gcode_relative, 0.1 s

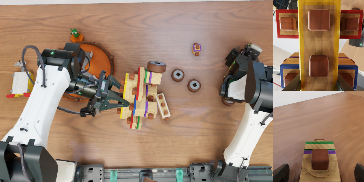R 474 -432 37, 78 -57 -26, -59 -81 1, 72. L 209 63 272, -21 -91 -35, 91 -5 -41, 31. Camera 23 33 887, 32 0 -95, -1 -100 0

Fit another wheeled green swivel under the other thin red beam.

T1 G91 G1 X0.0 Y0.0 Z0.0 A0.0 B0.0 C0.0 S68.8
T2 G91 G1 X0.0 Y0.0 Z0.0 A0.0 B0.0 C0.0 S0.0
